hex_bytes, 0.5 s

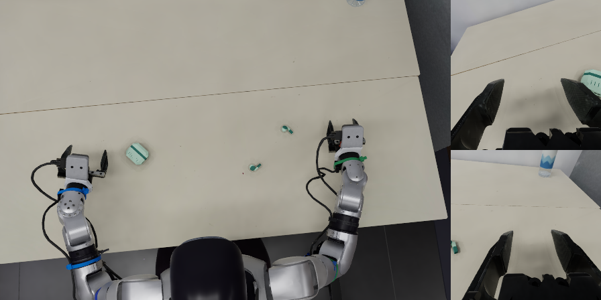R 306 1036 294, 0 40 92, 99 -9 4, 52. L -346 1027 217, 3 43 90, 97 19 -12, 78. Camera 1089, 0 98 21, 100 0 0

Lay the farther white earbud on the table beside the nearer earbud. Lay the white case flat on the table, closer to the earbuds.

8595247C4B4D61E65E5D9891A387E44A466890310F
